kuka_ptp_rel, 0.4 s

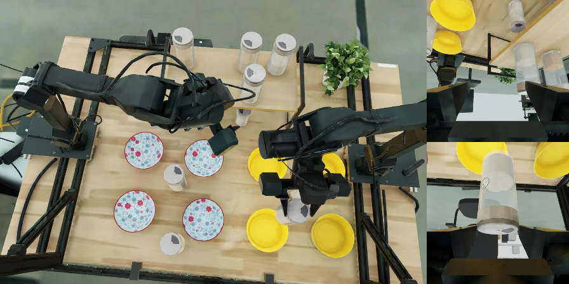R joints 12 92 85 -74 -47 -79, -186 -184 235, -74 -5 -67, 8 -100 -1, 56. L joints -9 101 100 -49 -27 -26, 25 -5 274, 39 -63 -68, 86 50 3, 79. Camera -272 15 926, 32 1 -95, 8 -100 2

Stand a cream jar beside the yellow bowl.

R: PTP_REL {A1 14.51, A2 7.74, A3 0.66, A4 -1.96, A5 -0.52, A6 -11.92}
R: GRIP(14.8)
L: PTP_REL {A1 2.82, A2 10.28, A3 11.44, A4 -2.11, A5 -13.60, A6 -11.09}
L: GRIP(79.7)
